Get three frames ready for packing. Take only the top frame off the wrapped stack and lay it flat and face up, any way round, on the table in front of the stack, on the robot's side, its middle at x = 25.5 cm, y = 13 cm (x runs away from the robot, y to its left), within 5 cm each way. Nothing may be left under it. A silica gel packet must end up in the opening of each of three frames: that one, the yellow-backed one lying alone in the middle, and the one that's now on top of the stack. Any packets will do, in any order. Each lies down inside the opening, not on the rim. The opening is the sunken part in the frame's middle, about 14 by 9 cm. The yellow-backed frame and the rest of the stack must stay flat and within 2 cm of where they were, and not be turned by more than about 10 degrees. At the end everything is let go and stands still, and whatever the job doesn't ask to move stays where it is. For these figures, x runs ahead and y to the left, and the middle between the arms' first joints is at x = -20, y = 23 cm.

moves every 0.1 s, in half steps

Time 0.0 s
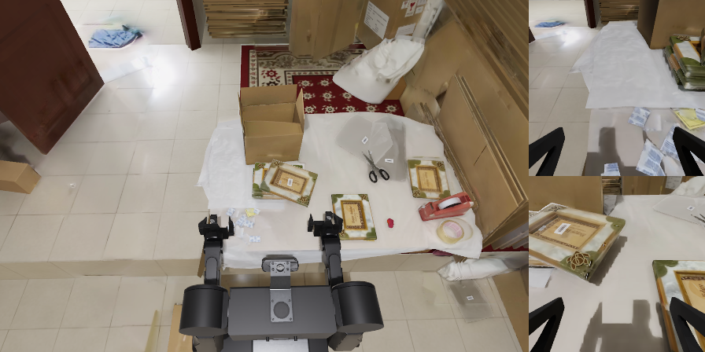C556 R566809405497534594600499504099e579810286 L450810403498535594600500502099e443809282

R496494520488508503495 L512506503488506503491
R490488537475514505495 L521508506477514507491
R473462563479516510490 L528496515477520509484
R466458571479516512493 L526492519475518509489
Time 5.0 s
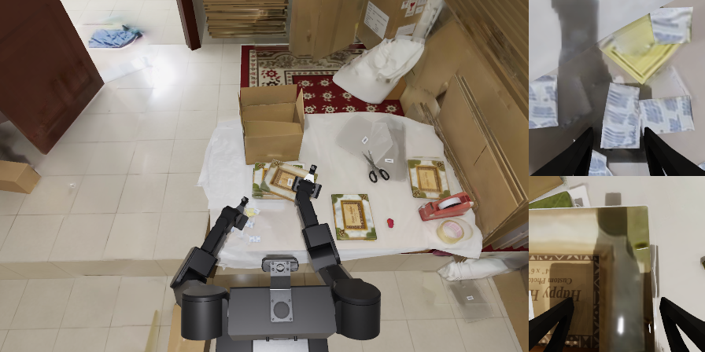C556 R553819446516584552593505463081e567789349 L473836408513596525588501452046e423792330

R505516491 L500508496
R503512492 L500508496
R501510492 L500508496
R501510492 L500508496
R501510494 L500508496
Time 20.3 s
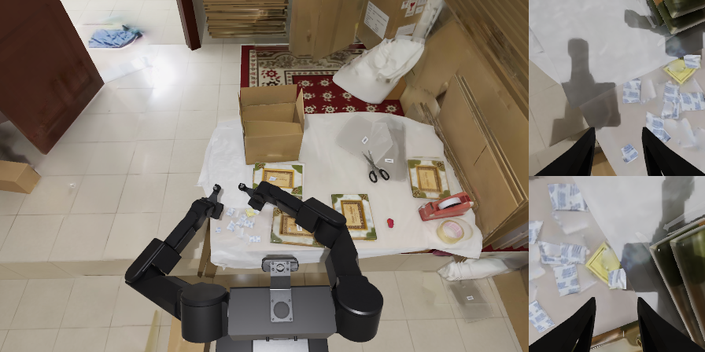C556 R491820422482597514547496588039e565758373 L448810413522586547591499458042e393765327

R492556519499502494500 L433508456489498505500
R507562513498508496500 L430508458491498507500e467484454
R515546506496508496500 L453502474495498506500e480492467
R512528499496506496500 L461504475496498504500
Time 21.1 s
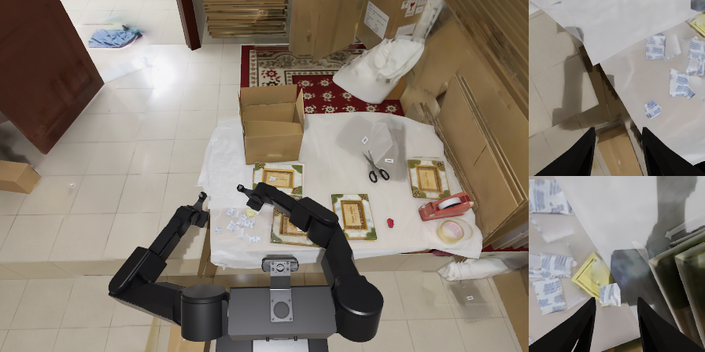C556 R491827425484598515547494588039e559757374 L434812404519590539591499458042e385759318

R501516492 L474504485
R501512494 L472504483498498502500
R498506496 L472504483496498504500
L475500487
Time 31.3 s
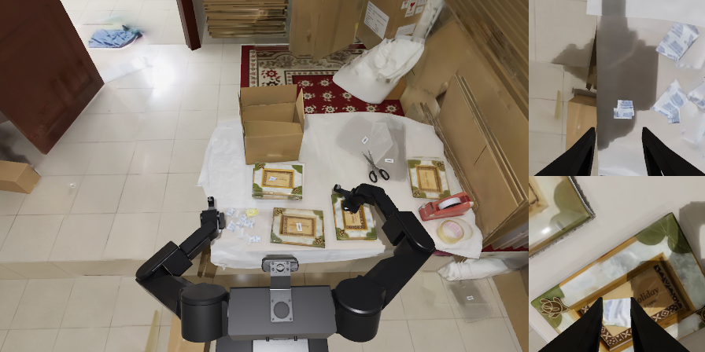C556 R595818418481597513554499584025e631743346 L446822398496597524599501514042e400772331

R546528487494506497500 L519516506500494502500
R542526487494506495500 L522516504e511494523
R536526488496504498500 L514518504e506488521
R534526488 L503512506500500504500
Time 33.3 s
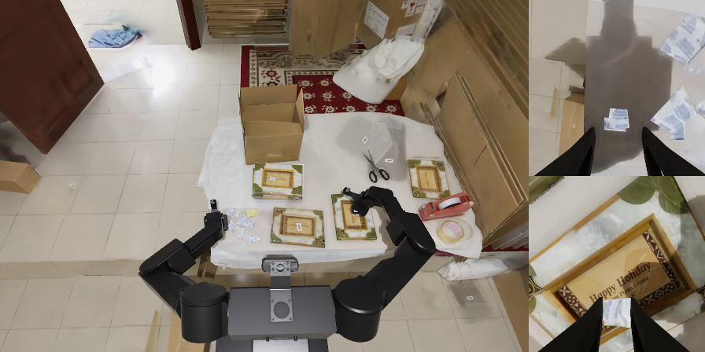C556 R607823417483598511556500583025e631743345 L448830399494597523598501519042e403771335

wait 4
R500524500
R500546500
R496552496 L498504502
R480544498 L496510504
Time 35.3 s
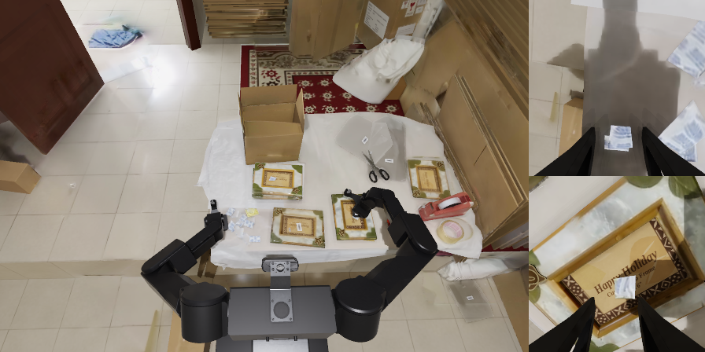C556 R609823414485599508556502583040e632743344 L447834401493596525598502519042e404772335

R492452517508500503500 L504516486
R496452518508500503500 L504516486
R492454519507498505500 L504516486
R492456519508498503500 L504514486
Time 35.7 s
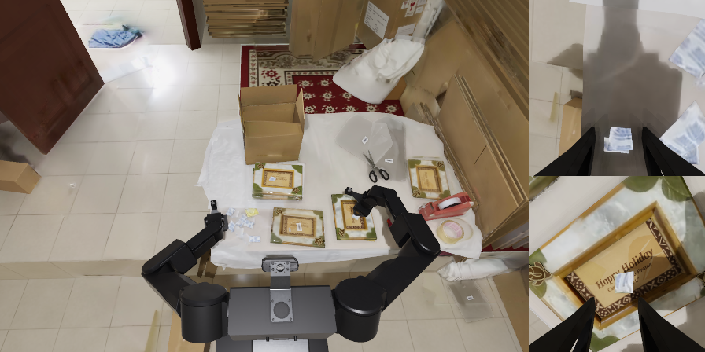C556 R609819414485598508556502583040e633741343 L447835401493597525598502519042e404772335

R492456519508498503500 L504514486
R492460517506498505500 L504514486
R492466517506500503500 L504512486
R494472517508500503500e502500496 L501508492
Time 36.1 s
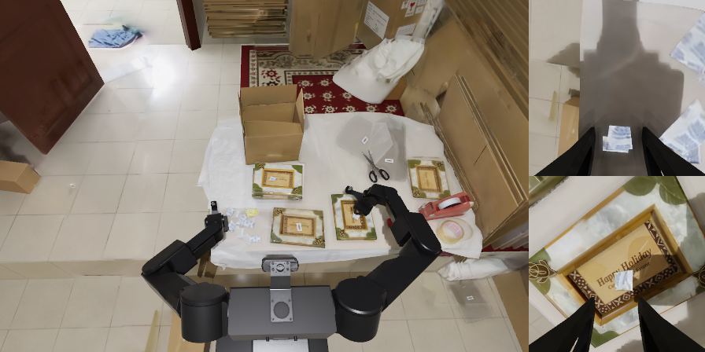C556 R609817414484598509556502583040e633740343 L448835401493597524598502519042e404773335

R492474515508500503500 L501508492
R493480511 L501508492
R492492501 L501508492
R496494502 L501508492
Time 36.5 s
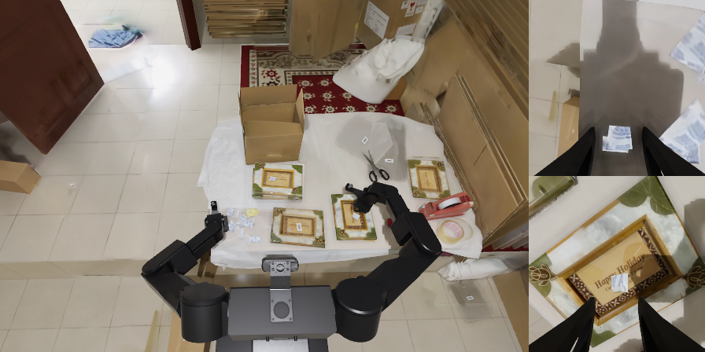C556 R608814416484598511556500583040e634740343 L448835401493597524598502519042e404773335

R500494502 L501508492
R500496502 L501506494
L501506494
L501506494
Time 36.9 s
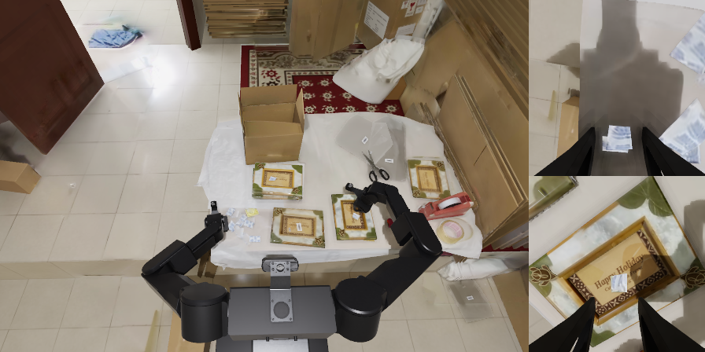C556 R608814416483598512556500583040e634740343 L448835401494597524598501519042e404773335

L501506494
L501506494
L501506494
L501506494
L501506494
L501506494
L501506494
L501506494498500502477
L501506494498500502477
L494506495498500502488
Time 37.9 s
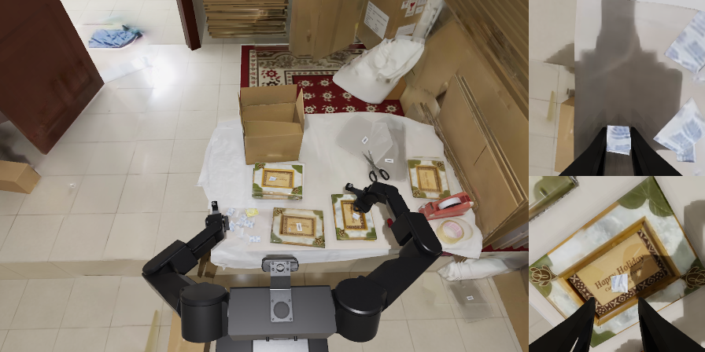C556 R608814416483598512556500583040e634740343 L449836401495597525598501519021e405773335

L494506495
L493506495
L493504495
L493500495
L493494495
L493474495
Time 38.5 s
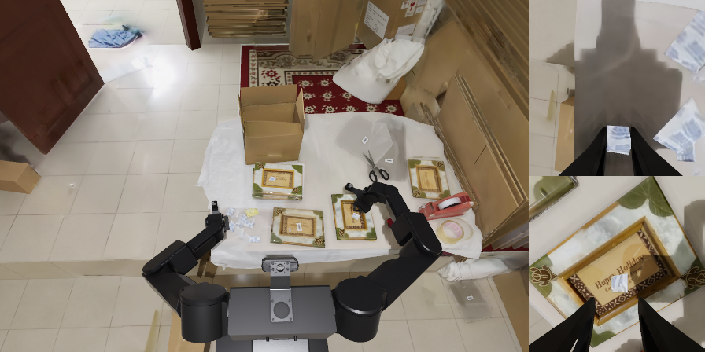C556 R608814416483598512556500583040e634740343 L449835400495597523598501519021e404773335

L496456498
L493426505
L490396519508502503500
L490408535514502502500
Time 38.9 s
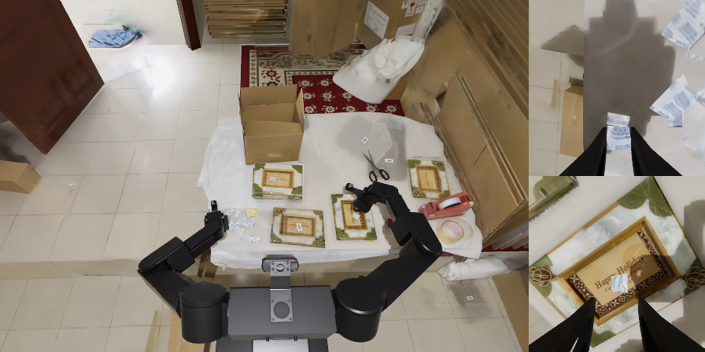C556 R608814416483598512556500583040e634740343 L449827397495598518598502519021e402769337

L493446529514502502500
L492478513508500503500
L493482509506500503500
L493482509506502503500
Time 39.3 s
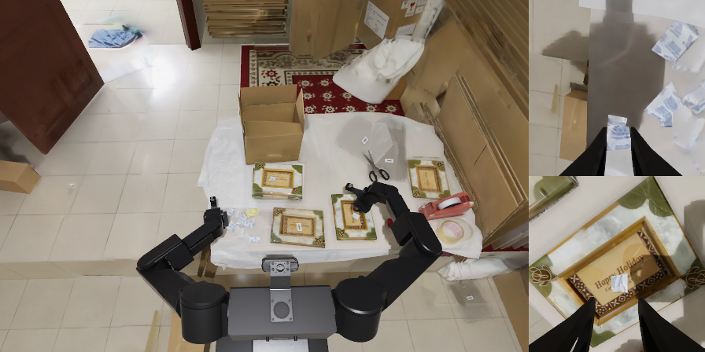C556 R608814416483598512556500583040e634740343 L449824399495598520598501519021e401767338

L493482511506502503500
L493484509
L493488507
L497490508
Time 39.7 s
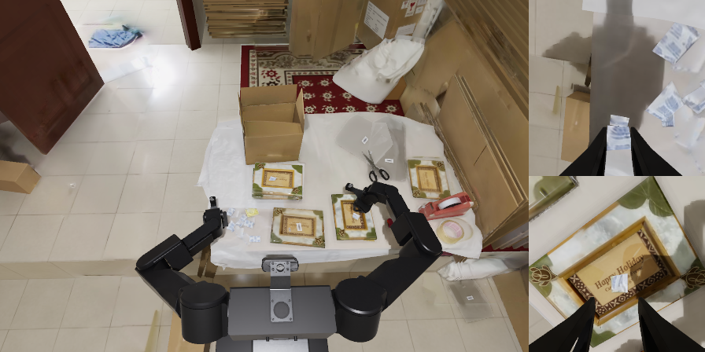C556 R608814416483598512556500583040e634740343 L448823399494597521598502518021e401766338

L499492508
L500494504
hold
hold
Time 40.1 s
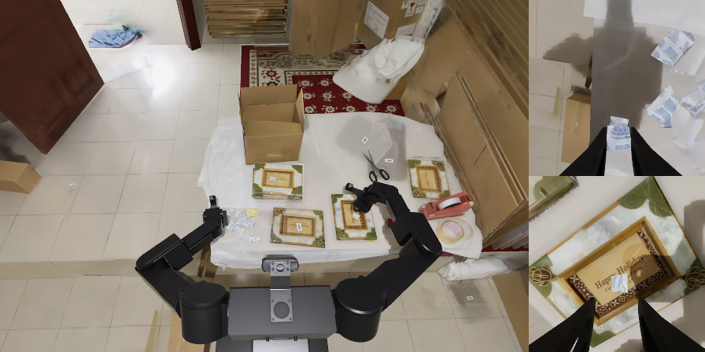C556 R608814416483598512556500583040e634740343 L448822400494597523598502518021e401766338

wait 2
L524500501
L548502503500502500500
L578502505500508496500
L594504505500510496500
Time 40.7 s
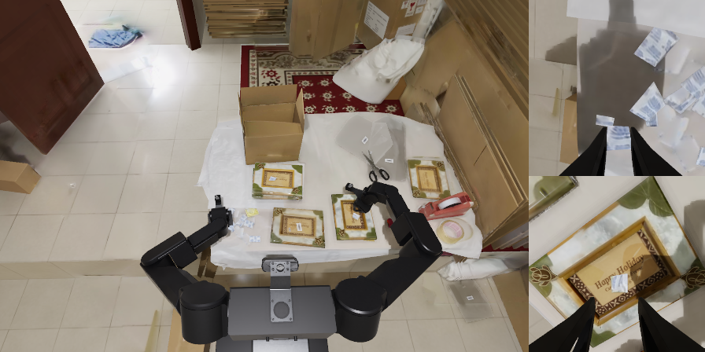C556 R608814416483598512556500583040e634740343 L455822400493597523598503517021e405767342

L586504502498508498500e549500548
L582504503498508498500e549494550
L582500507500508498500
L582504503498506496500
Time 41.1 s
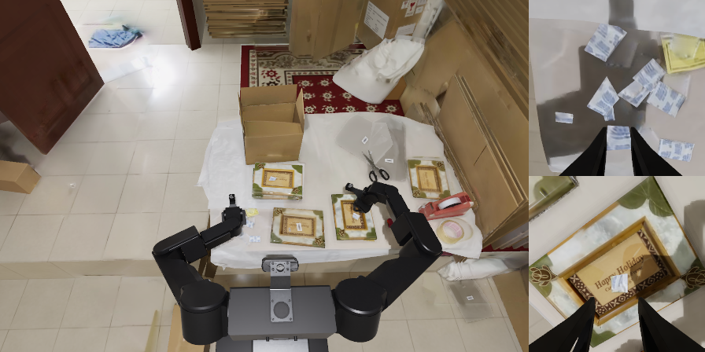C556 R608814416483598512556500583040e634740343 L470821401495597524599502512021e414766351

L583508499498506498500
L578506503500506500500
L582504505498508498500e562496539
L580504505498506498500e562494539
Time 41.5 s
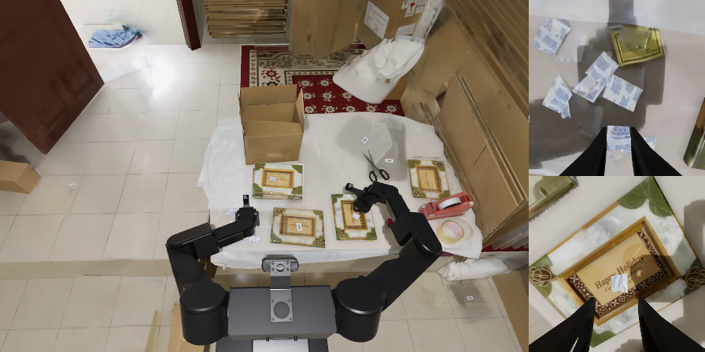C556 R608814416483598512556500583040e634740343 L484822401497597523600501508021e425767357

L578502507500506500500
L580504505
L580506501498506500500
L580504503500506500500
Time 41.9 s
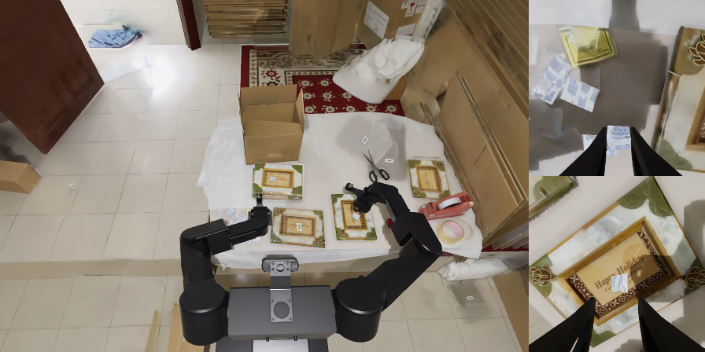C556 R608814416483598512556500583040e634740343 L497823401498597523600501505021e435767362

L578502507500506498500
L578504505
L576504503498504500500
L578502503500506500500
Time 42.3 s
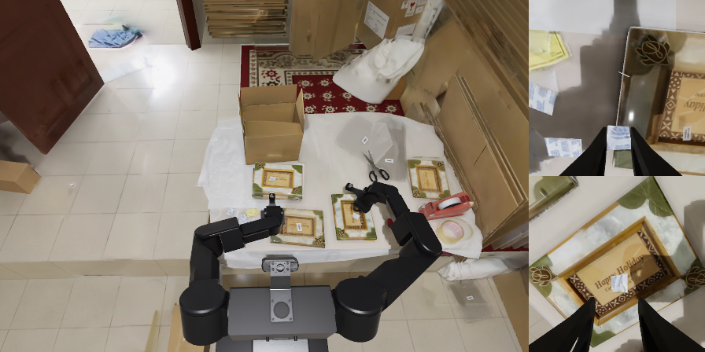C556 R608814416483598512556500583040e634740343 L512823402499597523600501501021e449768365

L580502503500506500500
L578504503498506500500
L578504503
L576504503498504500500
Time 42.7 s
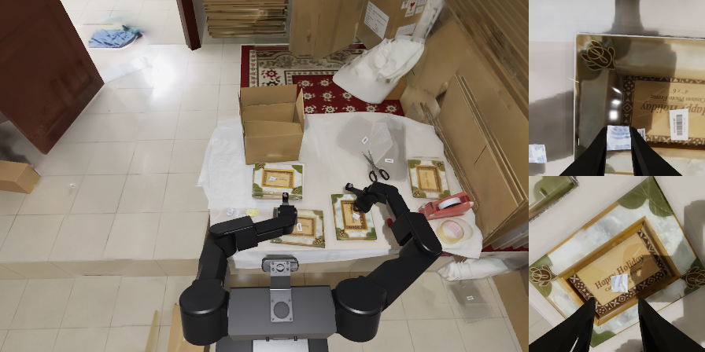C556 R608814416483598512556500583040e634740343 L526823404500597524600501497021e462767366

L577510499498506498500
L575516498498504498500
L549538494e554510488
L527556491e536520482
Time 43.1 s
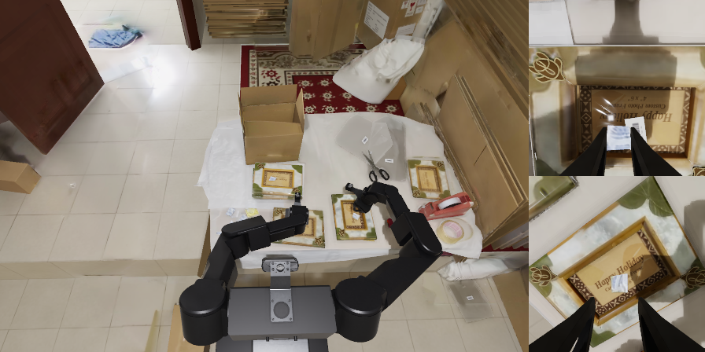C556 R608814416483598512556500583040e634740343 L537825406502596527600500492021e472767366

L505556491494498501500
L502552484492496501500
L512526487494498497516
L518512486494500495516
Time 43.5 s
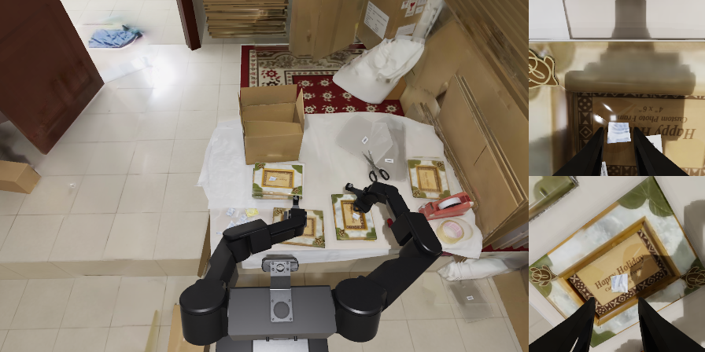C556 R608814416483598512556500583040e634740343 L536832406500597526600502493031e473770364

L518506486494500495510
L516508484494498497500
L516508484494498497500
L518508484
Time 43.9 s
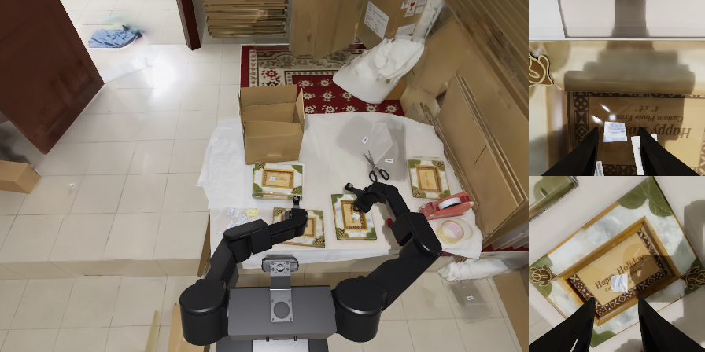C556 R608814416483598512556500583040e634740343 L536832406500597525600502493036e474770364

L512506487
L503478494
L496448500
L491426505
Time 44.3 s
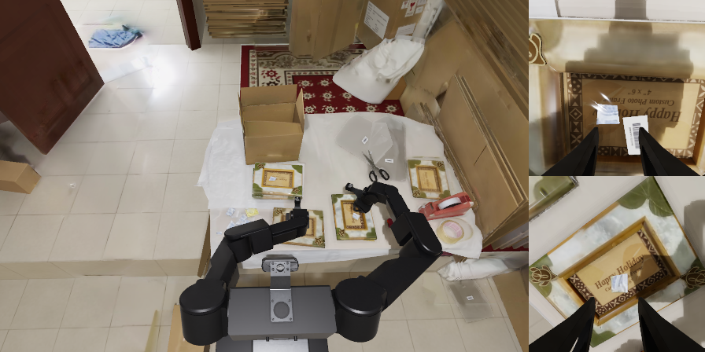C556 R608814416483598512556500583040e634740343 L538828402501598520600500496036e474769365

L481414512508504499500
L461426506506504501500
L456434499506504503500
L458436497506504501500
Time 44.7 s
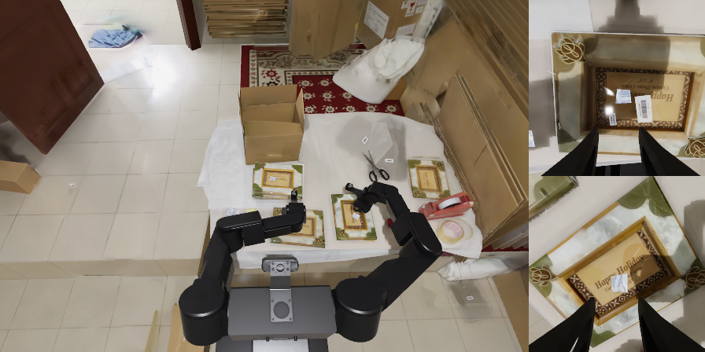C556 R608814416483598512556500583040e634740343 L532815401501598521600500495036e467761370

L462436498506504501500
L474460501
L485482506506504503500
L492496503
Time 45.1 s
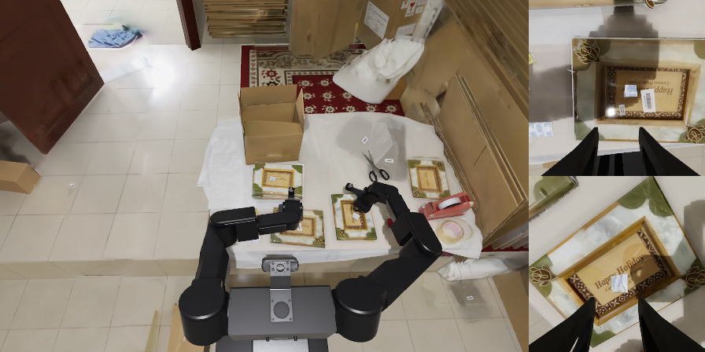C556 R608814416483598512556500583040e634740343 L529809401502597523600499494036e463756372

L492498501
L492498503
L492498503
L491498505
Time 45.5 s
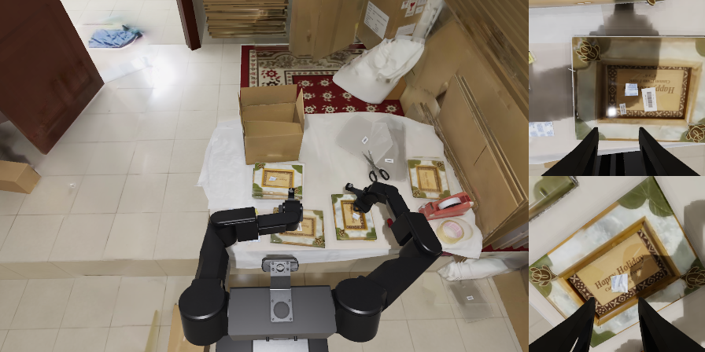C556 R608814416483598512556500583040e634740343 L529809401501597523600500494036e462756372

L493496505
L497496506
hold
hold
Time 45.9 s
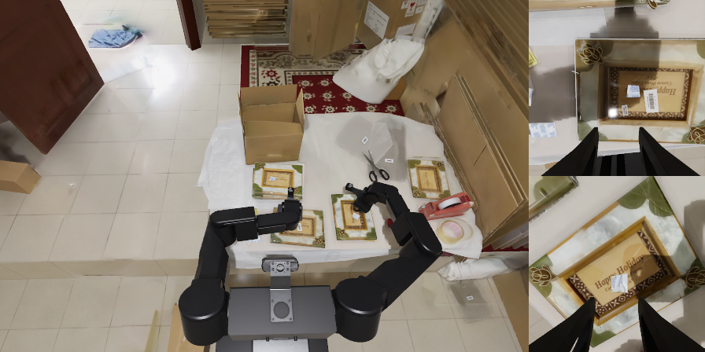C556 R608814416483598512556500583040e634740343 L528808401501597523600500494036e462755373

hold
hold
hold
hold
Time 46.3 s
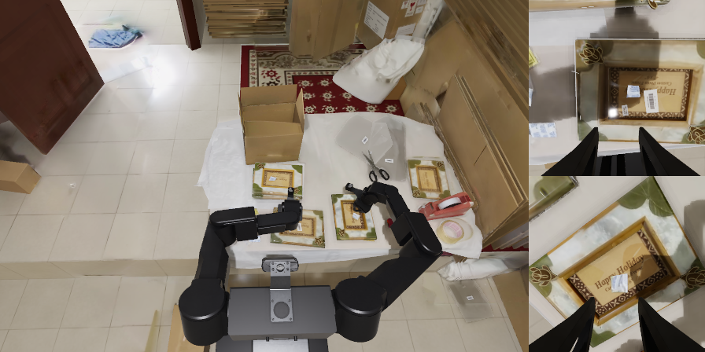C556 R608814416483598512556500583040e634740343 L528808401501597523600500494036e462755373

hold
hold
hold
hold
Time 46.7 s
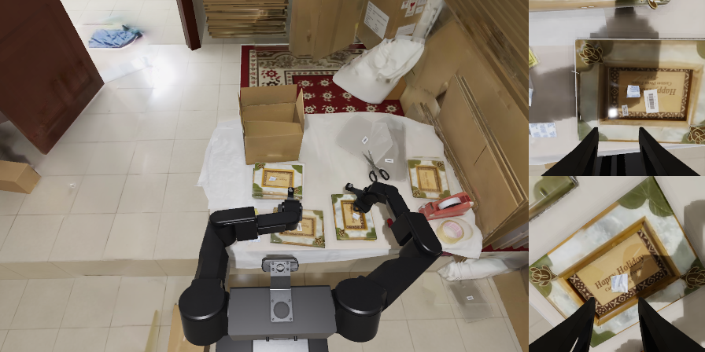C556 R608814416483598512556500583040e634740343 L528808401501597523600500494036e462755373

hold
hold
hold
hold
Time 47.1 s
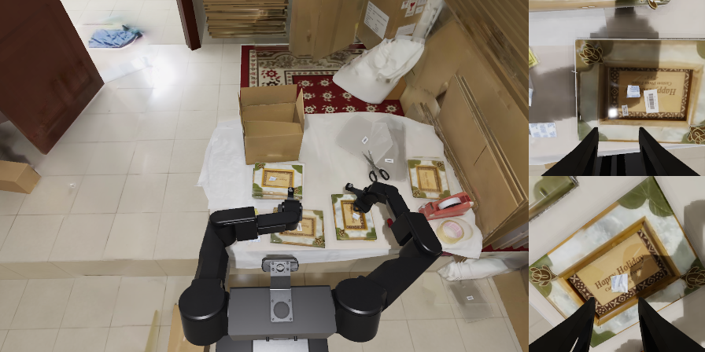C556 R608814416483598512556500583040e634740343 L528808401501597523600500494036e462755373

done
